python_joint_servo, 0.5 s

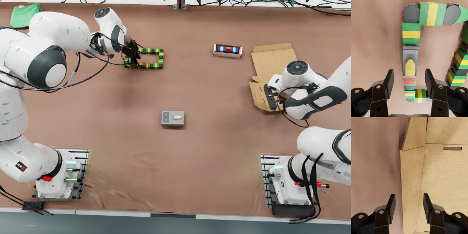R joints -36 0 37 -166 -46 158 -54, 312 -537 44, -3 -27 -96, 98 16 -8, 46. L joints -35 33 8 -112 -35 148 -89, 556 207 55, 1 -25 -97, 100 -1 1, 50. Camera -142 -15 1094, 35 1 -94, 2 -100 -1
right.servo_j([-0.623, 0.001, 0.638, -2.891, -0.807, 2.766, -0.950])
right.gripper.move(0.046)
left.servo_j([-0.603, 0.576, 0.144, -1.955, -0.611, 2.578, -1.559])
left.gripper.move(0.050)

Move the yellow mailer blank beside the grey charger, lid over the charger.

right.servo_j([-0.632, 0.115, 0.541, -2.873, -1.197, 2.867, -0.626])
